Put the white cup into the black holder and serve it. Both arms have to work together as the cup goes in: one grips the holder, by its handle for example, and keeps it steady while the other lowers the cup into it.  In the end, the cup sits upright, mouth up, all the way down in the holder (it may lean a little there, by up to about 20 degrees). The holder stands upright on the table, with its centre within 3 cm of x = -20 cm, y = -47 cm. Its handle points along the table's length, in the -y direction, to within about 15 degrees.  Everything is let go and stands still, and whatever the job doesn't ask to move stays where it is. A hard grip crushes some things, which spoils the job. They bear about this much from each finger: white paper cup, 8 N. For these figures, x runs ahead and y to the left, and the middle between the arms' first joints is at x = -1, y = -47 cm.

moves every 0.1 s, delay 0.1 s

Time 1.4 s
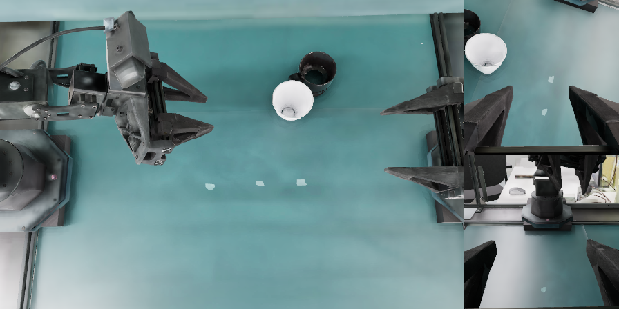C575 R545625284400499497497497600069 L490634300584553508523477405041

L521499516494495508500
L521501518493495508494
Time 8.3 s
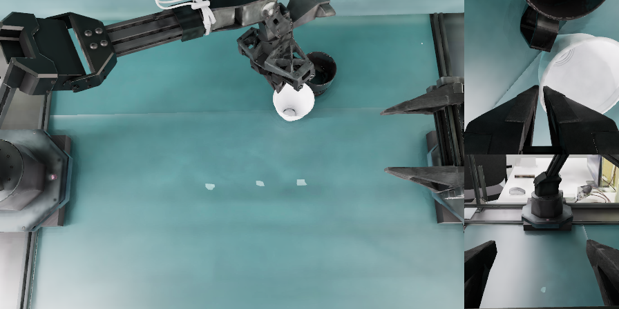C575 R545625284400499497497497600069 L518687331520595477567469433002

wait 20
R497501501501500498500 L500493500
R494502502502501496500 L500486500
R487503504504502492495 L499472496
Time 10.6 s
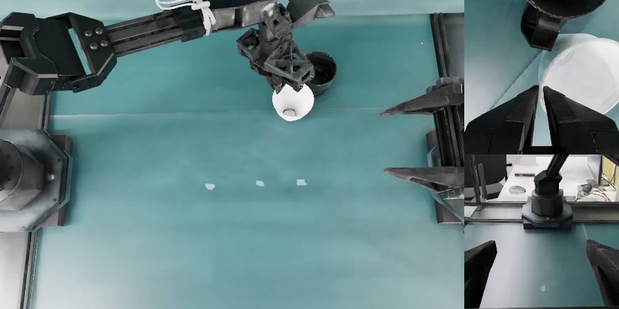C575 R544626284400502497497496600069 L517687331519595476568470433002

R482501505505502490495 L498458496
R482501505504502490500 L499455495
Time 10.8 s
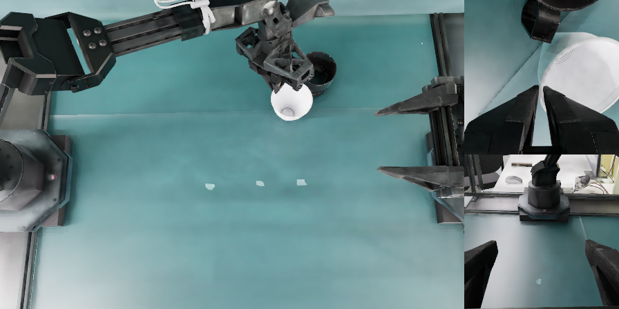C575 R541627285400508498497492600065 L516682330518595476568470434002

R482501506505502490500 L496455489
R480503508506502488500 L492457485
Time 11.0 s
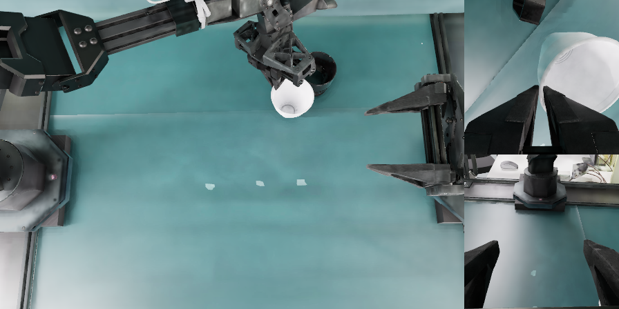C575 R539628286401515499498490599065 L516676329519595476568470433002

R480503509506502488500 L490459481501499498500
R481504509506502488494 L486466476500498499500
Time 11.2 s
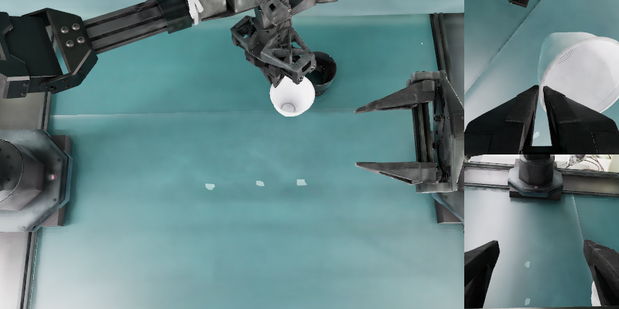C575 R535630288403523501498486599065 L514669326520595477568469434002

R481504510506502488494 L482472473500497500500
R482504510507502488500 L481476472
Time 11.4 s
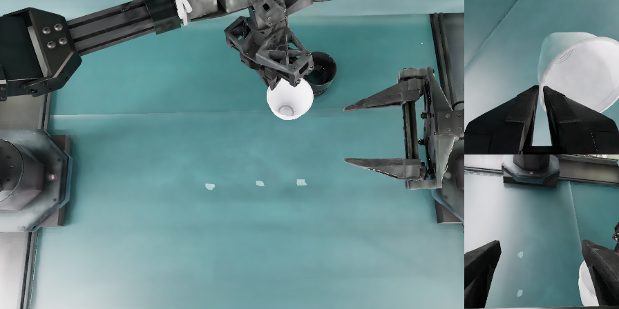C575 R532632289405531503498483598060 L511664321520595477570469435002

R482504512507502488500 L480478471501497499500
R483503512506502488500 L479482469500497499500
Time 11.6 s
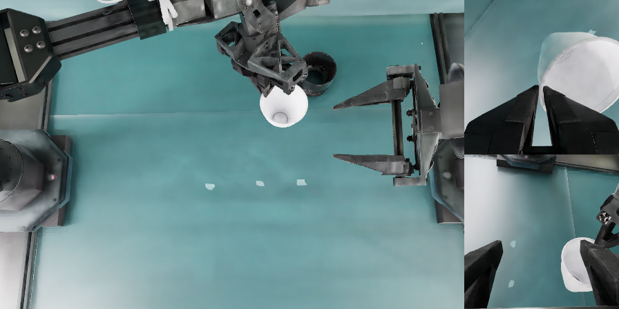C575 R529633291408539505497479598059 L508660316521595477571470436002

R484503512505502489500 L479485470500497499500
R485503513505502489495 L479489468500497500500
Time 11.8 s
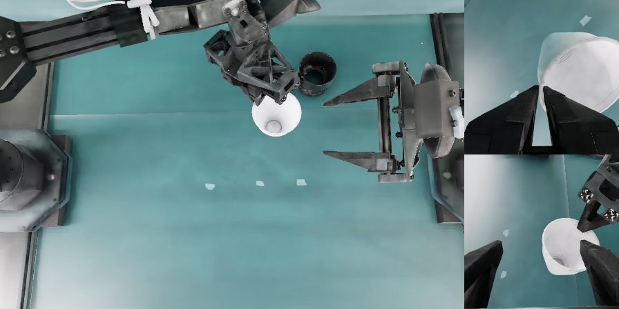C575 R526635293412546508496476597059 L504657310522595478572469438002

R485504514506501488495 L478491467500496500500
R486504514505501488500 L478492468501497500500
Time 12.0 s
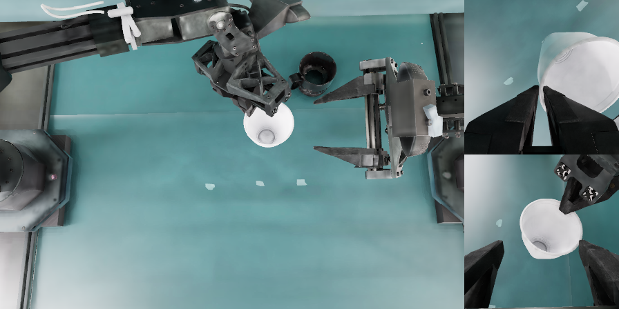C575 R524638295416553510494473596055 L500655305522595479574469440002

R487504514505502488500 L478494468501497500500
R487505515504502488500 L478497467500497500500
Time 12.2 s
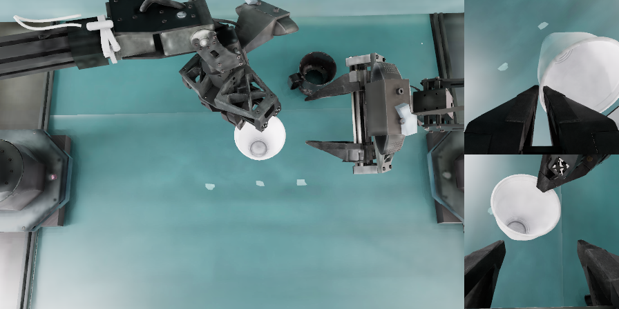C575 R521640297421560512492470595055 L497654299523595480575469442002

R488504514505501489500 L479497468500497500500
R488505516504501488494 L478500468500497501500
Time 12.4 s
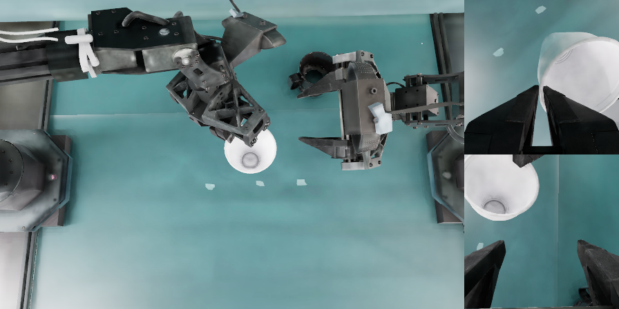C575 R519642300426566514490469594055 L493652293524595480576469443002

R489504517504501488494 L478501467501497501500
R490505516504502488500 L478502469
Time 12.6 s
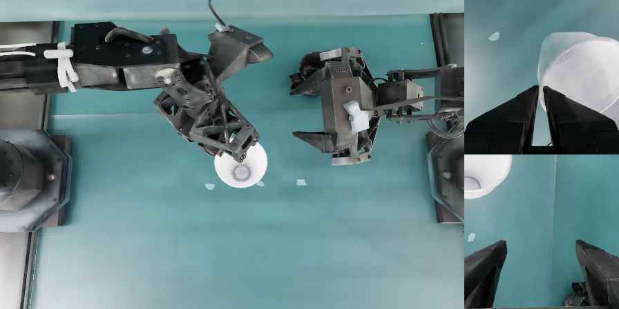C575 R518645302433572516487467594050 L489652287524595481578469445002

R491505516503502488500 L478503468500498501500
R492506517504501488500 L478504468500497500500
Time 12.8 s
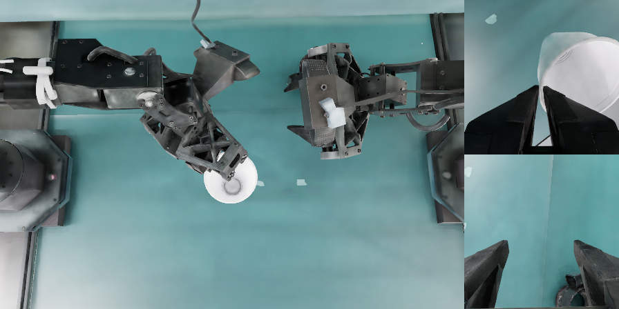C575 R516647305439577518485467593050 L485651281524595481579469446002

R493504517504501489500 L479504469
R493504517503501488494 L478506468501499501500
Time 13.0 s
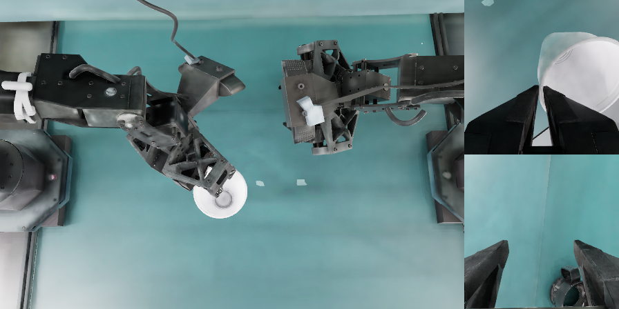C575 R515650307446582520483466592050 L481651275525595482580469448002

R494504517503501488494 L478508468501498502500
R495504518503501488500 L479508469
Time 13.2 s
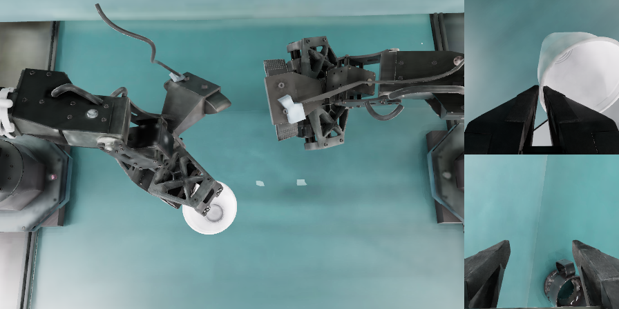C575 R514652310454586521480466592045 L477651270525595482581469450002

R496503518502501488500 L479510469501499502500
R497504518502501487500 L479510469501498501500
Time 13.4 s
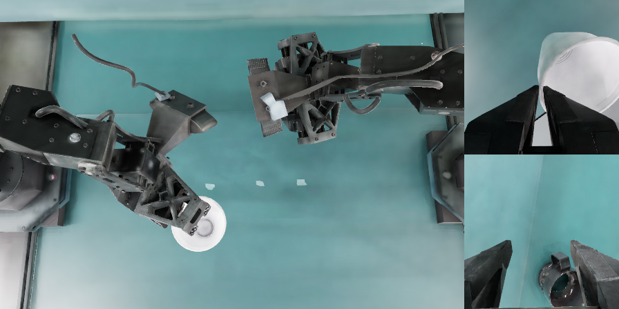C575 R513655313462590523477467591044 L473652264525595483581469451002

R497503517502501488500 L479511469
R498504517502501488500 L479512469
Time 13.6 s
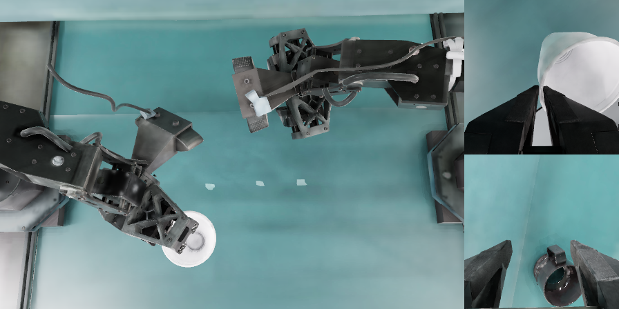C575 R513657316471593523474469591044 L469652258526595483582469452002

R499504519502501487500 L479514469502500502500
R500502517501501488500 L482514473
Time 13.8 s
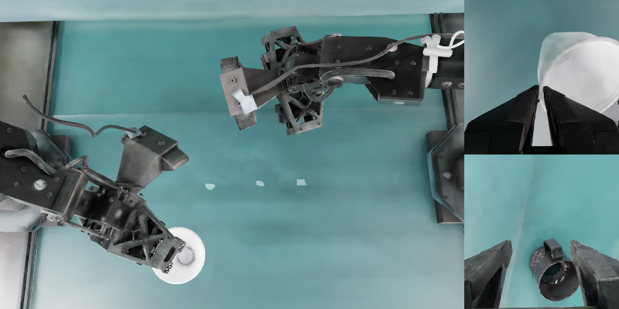C575 R512660318480595524471471591044 L465653252526595483582469453002

R501504519501501486500 L484514475
R502506521501501484500 L484515477
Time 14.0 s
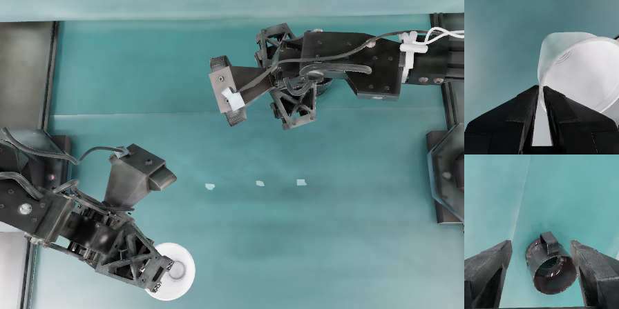C575 R512663321489596524469473591044 L462655248526595483583469453002

R504508522500501482500 L488514483
R505507523500502481500 L491513488
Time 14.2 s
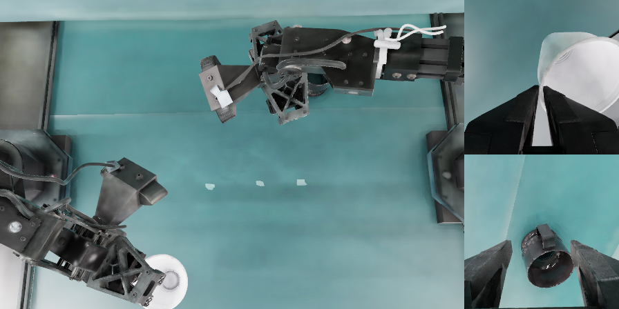C575 R513666325501597524466478591044 L459656244526595483582469452002

R507507523500502481500 L497510496
R508505521499502481500 L500508500
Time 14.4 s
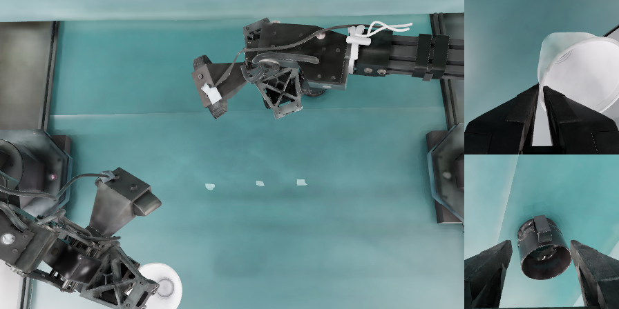C575 R514670328514596523464483592044 L459656242526595483582469452002

R505499514500502489500 L500508500
R505496512499502491500 L501508501
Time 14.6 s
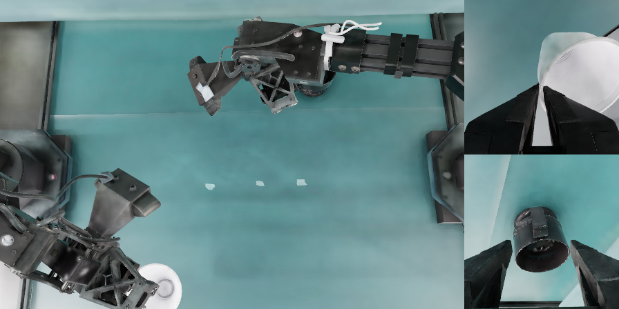C575 R515673331525594522463488592044 L459656242526595483582469452002

R505496511499501491500 L500508501
R506496511499501490500 L500508501
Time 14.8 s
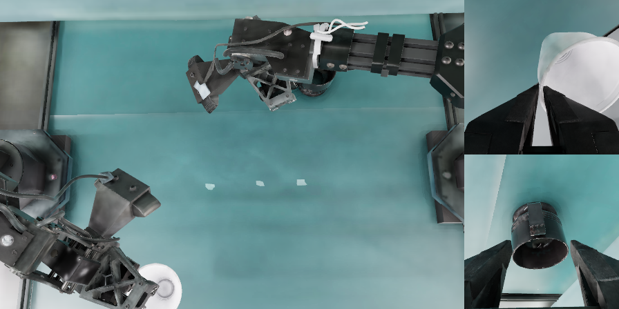C575 R516674332531593520463492593044 L459656242526595484582469452002

R505493510500502493500 L501507501
R504492508500501495500 L500507500
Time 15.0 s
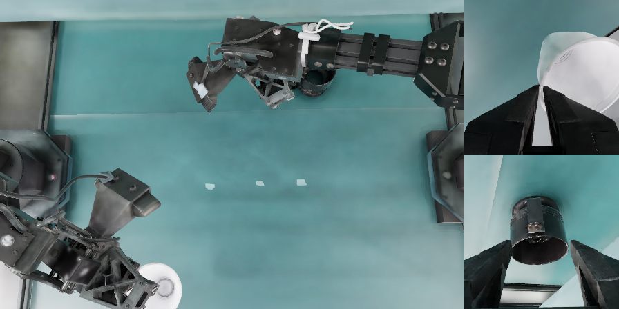C575 R517676334537591519463495593044 L459657243526595484582470452002

R504491507500501496500 L500504500
R504491507500501495500 L500502500
